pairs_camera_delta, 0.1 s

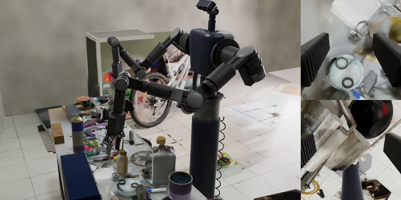R -215 -72 2277, 7 93 36, 43 -35 83, 75. L -174 234 1507, -16 90 42, 59 -25 77, 52. Camera 901, 0 -94 -34

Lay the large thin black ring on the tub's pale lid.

R: position x=+0 y=+0 z=+0 | L: position x=-23 y=-55 z=+14 rotation rx=-1.4 ry=+4.4 rz=+1.0 grip=+2
